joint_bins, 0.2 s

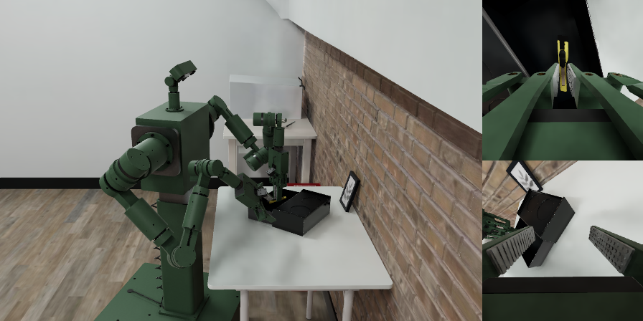R joints 134 -90 42 122 31 -97 -115, 459 -67 128, 44 60 -67, 29 -80 -52, 85. L joints -135 -98 143 -107 -43 134 55, 429 187 68, 0 0 -100, -71 70 0, 14. Torso joints 49. Base. Head 0 50. Camera 766 -1593 893, -25 90 -34, 96 27 0

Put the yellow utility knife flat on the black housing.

128 128 128 128 128 128 128 255 122 125 124 131 124 132 127 26 128 128 128 128 128 128
